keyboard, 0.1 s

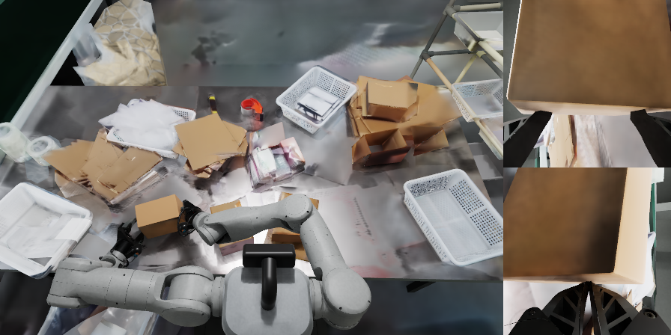R -310 1128 556, -63 52 58, -32 -85 42, 4. L -482 1150 493, 21 33 92, 12 92 -36, 82. Camera 1281, -1 83 56, 100 1 0

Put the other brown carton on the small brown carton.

R> d10 r10 w2 L> d8 r11 w1
